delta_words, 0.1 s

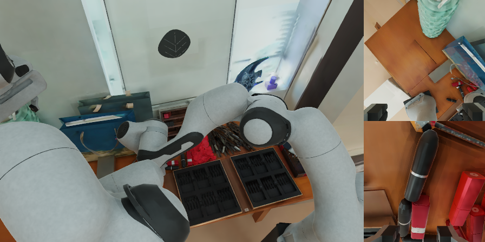R -79 913 550, 47 88 9, -19 0 98, 36. L -414 458 395, 0 100 0, 48 0 88, 78. Camera 965, 0 76 65, 100 0 0

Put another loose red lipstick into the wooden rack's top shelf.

R left 5 down 17 away 3 tipaway 0 close 1 L right 0 tipaway 0
